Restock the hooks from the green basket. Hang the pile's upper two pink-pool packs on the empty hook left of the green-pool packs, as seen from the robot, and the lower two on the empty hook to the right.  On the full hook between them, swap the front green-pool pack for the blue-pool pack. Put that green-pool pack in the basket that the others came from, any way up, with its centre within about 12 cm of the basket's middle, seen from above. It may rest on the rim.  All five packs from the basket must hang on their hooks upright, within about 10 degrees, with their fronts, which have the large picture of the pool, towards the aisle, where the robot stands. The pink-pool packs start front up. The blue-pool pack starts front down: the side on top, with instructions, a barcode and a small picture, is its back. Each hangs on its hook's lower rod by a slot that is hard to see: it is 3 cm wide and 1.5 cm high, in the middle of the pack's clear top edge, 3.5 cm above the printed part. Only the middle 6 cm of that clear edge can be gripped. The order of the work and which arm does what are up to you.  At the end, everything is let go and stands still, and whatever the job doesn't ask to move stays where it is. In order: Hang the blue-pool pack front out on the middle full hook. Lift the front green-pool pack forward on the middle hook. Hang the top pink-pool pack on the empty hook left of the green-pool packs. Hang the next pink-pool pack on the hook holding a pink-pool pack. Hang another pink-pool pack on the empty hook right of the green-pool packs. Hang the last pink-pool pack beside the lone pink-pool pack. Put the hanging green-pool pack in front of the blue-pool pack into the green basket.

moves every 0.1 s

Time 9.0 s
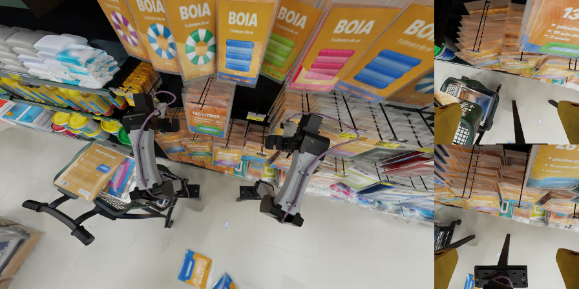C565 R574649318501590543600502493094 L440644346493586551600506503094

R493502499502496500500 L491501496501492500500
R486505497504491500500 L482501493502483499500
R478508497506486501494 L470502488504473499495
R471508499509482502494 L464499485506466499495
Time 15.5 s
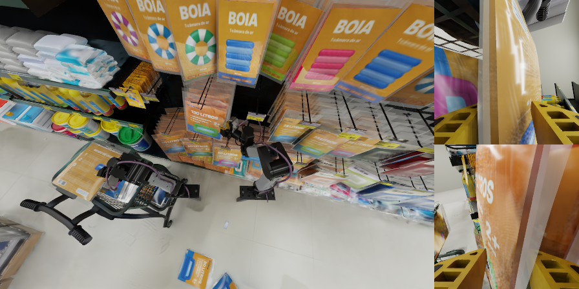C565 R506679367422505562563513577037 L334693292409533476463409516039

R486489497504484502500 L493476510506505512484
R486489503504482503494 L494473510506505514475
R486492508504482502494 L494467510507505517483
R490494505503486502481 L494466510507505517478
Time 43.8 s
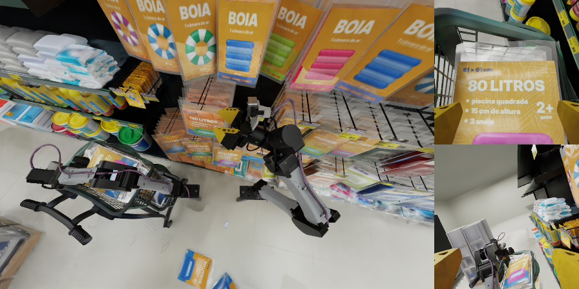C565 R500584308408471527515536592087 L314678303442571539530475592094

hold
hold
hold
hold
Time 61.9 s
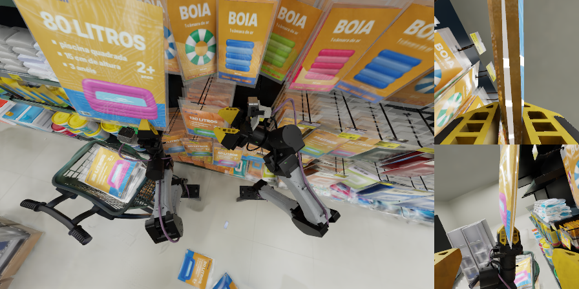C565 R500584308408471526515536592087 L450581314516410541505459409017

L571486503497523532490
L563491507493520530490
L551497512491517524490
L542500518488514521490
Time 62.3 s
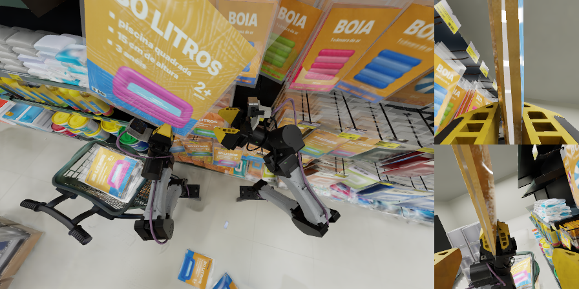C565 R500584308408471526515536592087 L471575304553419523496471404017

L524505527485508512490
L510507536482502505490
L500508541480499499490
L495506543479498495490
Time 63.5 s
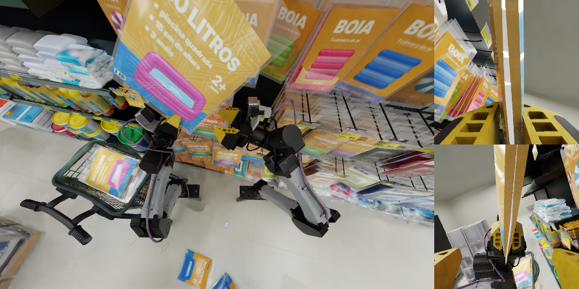C565 R500584308408471526515536592087 L476576313560427533494455411017

L500501497
L501500495
L502500494503501501490
L502501495503501501490
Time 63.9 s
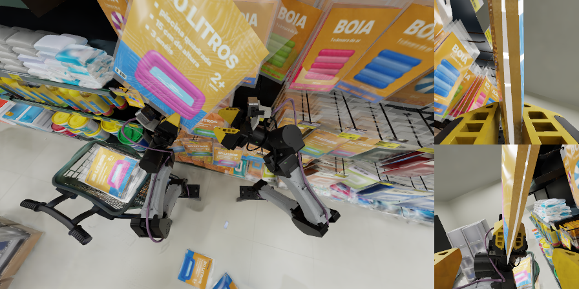C565 R500584308408471526515536592087 L475577314559427534494454411017

L502500494503501501490
L501500495
L501501497
L502502499
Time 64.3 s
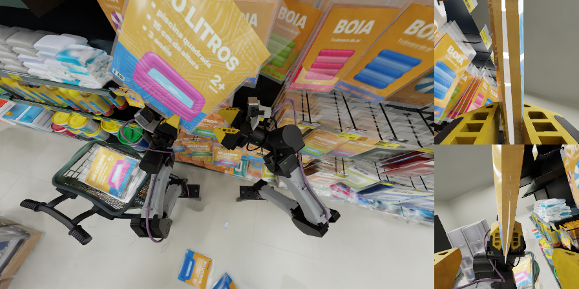C565 R500584308408471526515536592087 L475576312559426532494457410017

L502502500
L502502502
L501502503
L501502502
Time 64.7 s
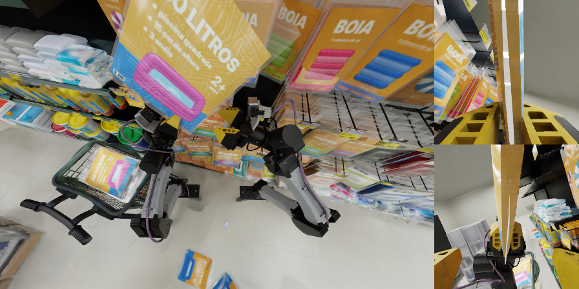C565 R500584308408471526515536592087 L476576312560426531494457410017

hold
hold
hold
hold
hold
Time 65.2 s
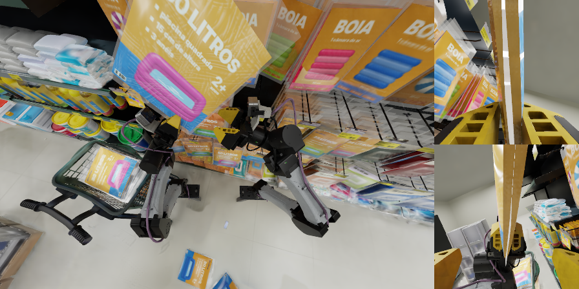C565 R500584308408471526515536592087 L476577312560427532494456410017

hold
hold
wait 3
R497491503500500501496
R494482507500500503500
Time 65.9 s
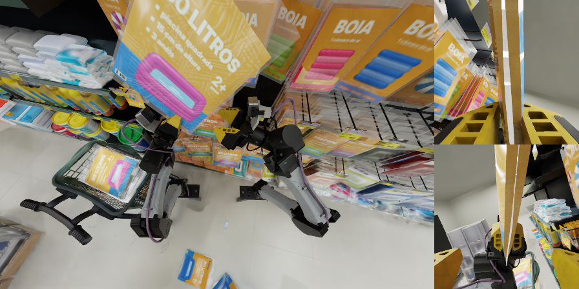C565 R500583308408471526515536592085 L476577313560427532494456410017

R492470510501501505492
R489463513500501506494
R490460511500501507492
R491458510500502507495
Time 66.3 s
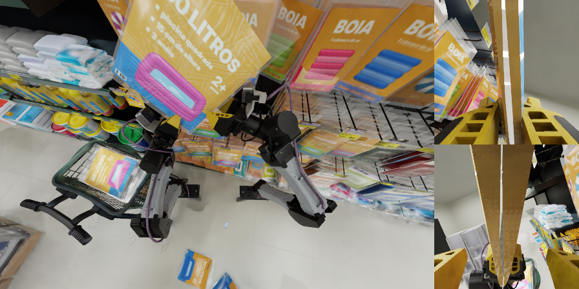C565 R495575314409468527515537592075 L476577313560427532494456410017

R493465508500502506488
R497468505500502506490
R500478502500501505460 L504502498500501503490
R501486500500501504460 L506503498500501505490
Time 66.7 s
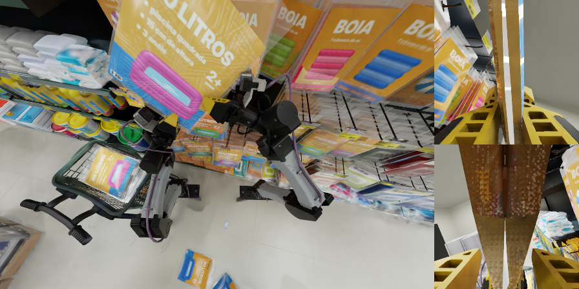C565 R493568317411465529515537592038 L474576313556424533493456411017

R501491498500500503460 L506503498500501505490
R501492498500500502472 L506504499500501505490
R501492498501500502482 L506503498501501505490
R501492498501500502483 L506503498501501505490
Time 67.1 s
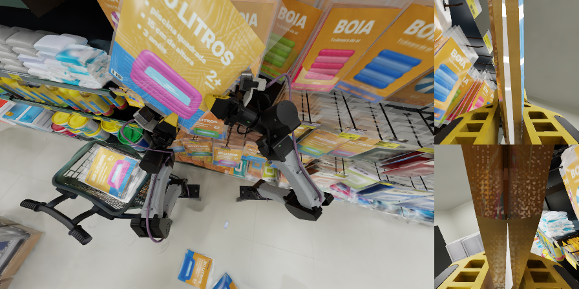C565 R493567317411465529514538591017 L474576314556425534493455411017

R501492498501500502484 L506503498501501505490
R501492498501500502484 L506503497501501505490
R502493497 L506503497502501505490
R502493497 L507503497502501505490
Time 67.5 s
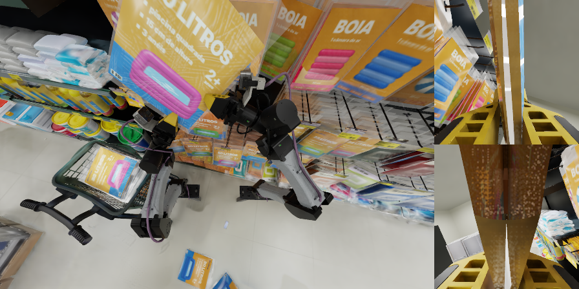C565 R492567317411465529514539591016 L474576314556425534493455411017

R503493497502501502490 L507503497502501505490
R503494498 L506502495502501505490
R502495499 L506503496502501505490
R502495499 L506504496502501504490
R502495499 L506504497502501504490
R503495500 L506504496502500504490
R503496500 L506504497501500504490
R502496500 L506504497501500504490
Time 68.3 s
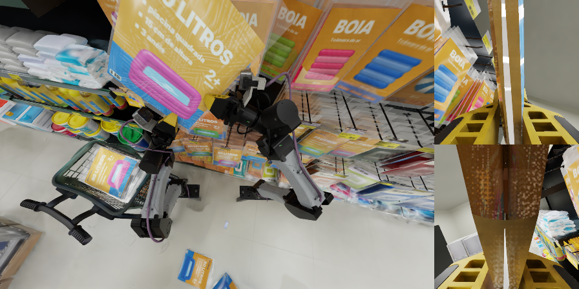C565 R492567316411465528514538591016 L474575313556425534493455411017

R502495500 L506505500501500504520
R502496500 L506505501501500504520
R502496500 L505504501500501503515
R506492498503501503490 L493496507497499494500
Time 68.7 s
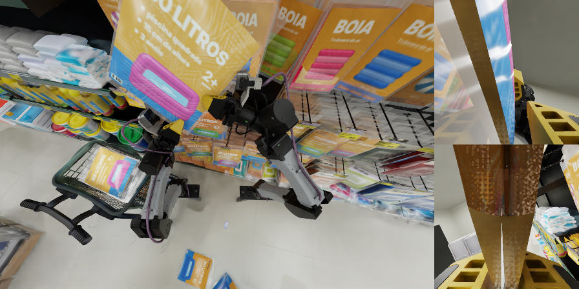C565 R491568317410467528513541590016 L478578310567431529497459409035

R508490498504502504490 L488493508496498490500
R507490497505502504490 L488492508496498490500
R509487497504502503490 L481499506495496485513
R512485498504502503490 L474506504495494481513
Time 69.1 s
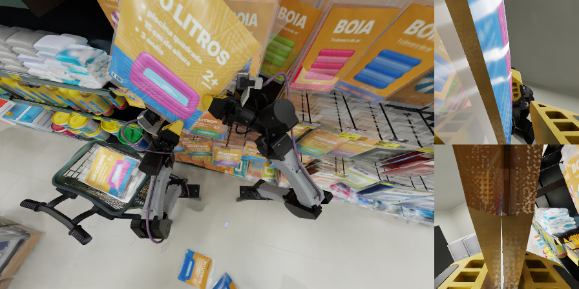C565 R491568317410467529514541590016 L478578310566430529497459409041

R517480499504501503490 L466518504494492477520
R520475498504500503490 L461523505494489475513
R515479495503498502490 L459526514496481482510
R507487491502495501490 L457527523497473490500
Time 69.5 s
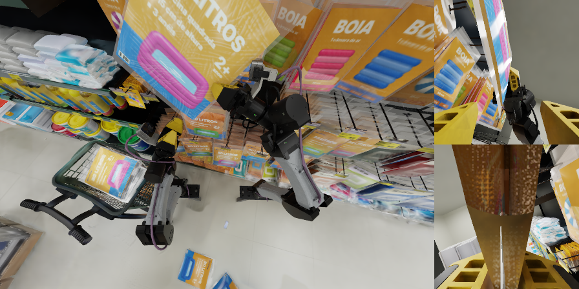C565 R497562321414463534519539590016 L471586308553423535498457410061

R499496489501494499490 L456531530496466499505
R496501490500493498490 L457535529495463505500
R497501492500495498490 L458539524494463510505
R497501492500495498490 L460540522493463513500
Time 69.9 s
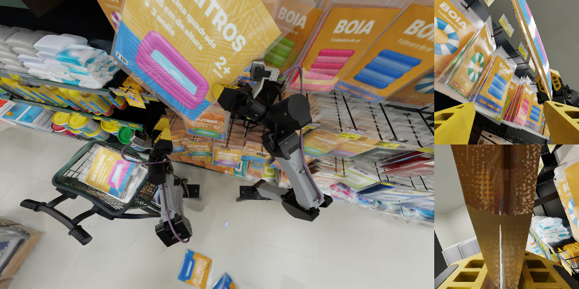C565 R497561319413462532517538591016 L458598318537429559540454420068

R486514498500496496490 L459542520491463515506
R476527504500498494490 L458544518489464516500
R463545512500500490490 L455545514488464517505
R454560522500503487490 L453546513486464517500
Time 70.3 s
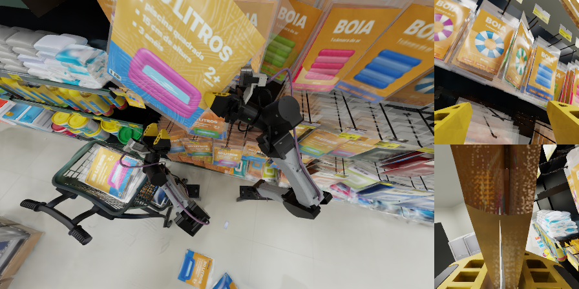C565 R491568317409467525513536592017 L445611324522443579576459449075

R449569529500506486490 L452547508486465518505
R447571532501509486490 L451547505485466519500
R448571529503510486490 L448549501485467520506
R451567525506511487490 L446549499484468521500
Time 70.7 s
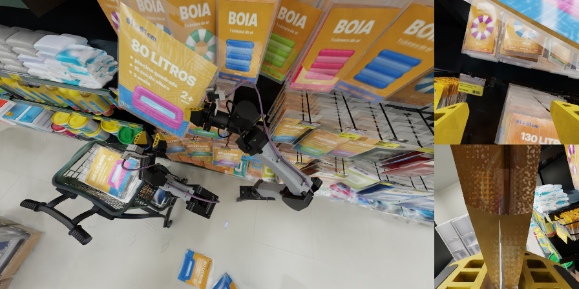C565 R473594325405487529522538590017 L430624325502459591596474487081

R454563521509511487490 L446548498485470524505
R456559519511511488490 L450544497485473528500
R458558518512511489490 L455538500488478532505
R459558517513511490490 L458534503490481534500
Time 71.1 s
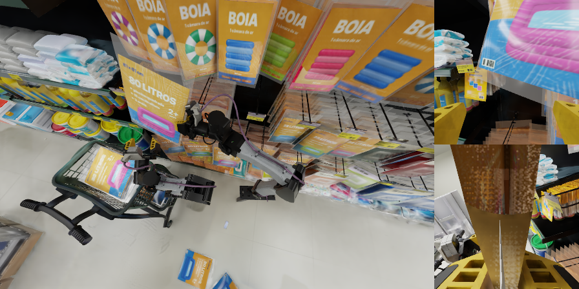C565 R458619330407505535535531588017 L416638326489473595599502512087

R460559517513511490490 L463527510493486534505
R460558516513511490490 L469518513495489535500
R462557516512511490490 L475508516498492532505
R464556517512511491490 L479501516500494529500
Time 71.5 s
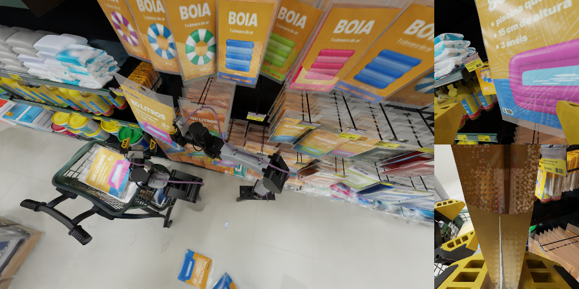C565 R446642334411519542546520587017 L409645330491476597594530516092

R467554518511512493490 L483498510501493520500
R469554519511513494490 L486497504502493511500
R473549520509514496490 L489495500503493506500
R475544520508514498490 L489495499503493502500
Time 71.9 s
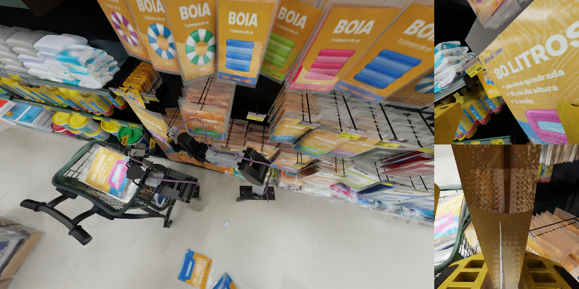C565 R435672339422533553558506581017 L407646333495477597588546515094

R479531520507514501490 L489496499503494499500
R481517521507514504490 L489496499503494498500
R485500520508512508490 L490495499503495498500
R488488519508509511490 L491496499503495498500
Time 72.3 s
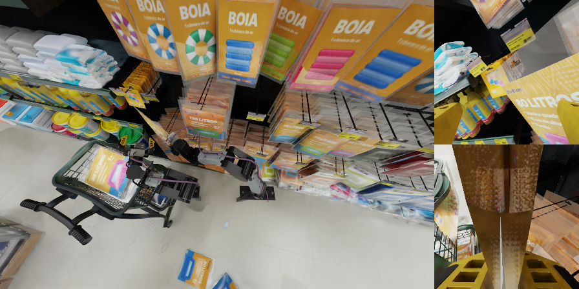C565 R432690343431540560566500576017 L406646333493476597587546518094

R492482517507506513490 L494498499502497498500
R493481516506504512490 L496500499
R495483515506503511490 L498501500
R496485513505502510490
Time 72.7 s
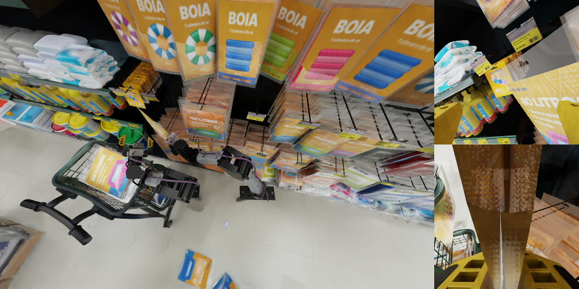C565 R430692345432537563568500573017 L404645333490474596587545521094

R497484512505502509490
R498482509504502508490
R497480506504501508490
R496480504504501508490
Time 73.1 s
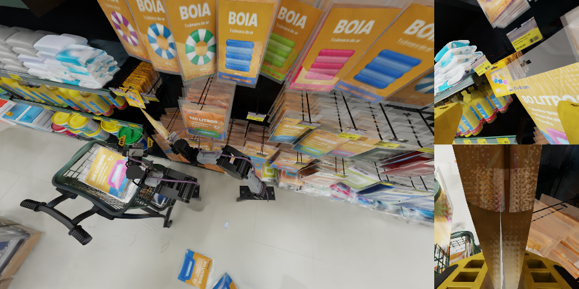C565 R431693347432535564569500573017 L404645333490474596587544521094

R496480504504501508490
R496481504504501507490
R497483504503501507490
R498486503503501505490
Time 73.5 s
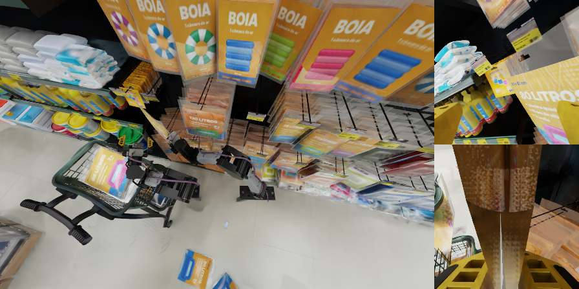C565 R430690347431531565569501573017 L404645333490474596587544521094

R499490503502501504490
R500494502
R500497501
hold
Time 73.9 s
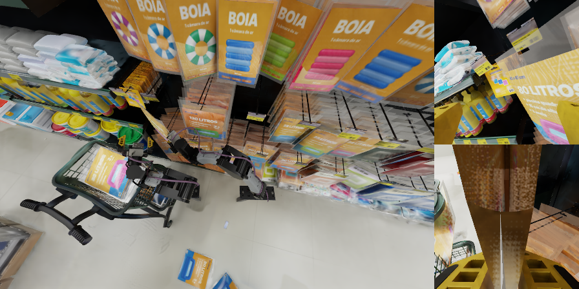C565 R429688348430528566569502572017 L404645333490474596587544521094

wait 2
R501500505
R503499510499499501490
R504498515
R504500518498497502490
